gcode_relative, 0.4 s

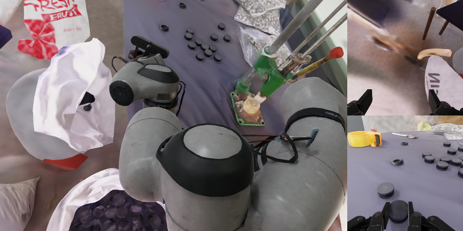R 543 -480 20, 52 -74 -43, -82 -58 0, 33. L 349 534 395, 47 0 -89, -1 -100 0, 89. Camera 84 5 690, 26 -50 -82, -56 -77 29

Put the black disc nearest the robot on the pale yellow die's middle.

T1 G91 G1 X-71.2 Y-12.6 Z35.4 A0.0 B0.2 C-10.7 S0.0
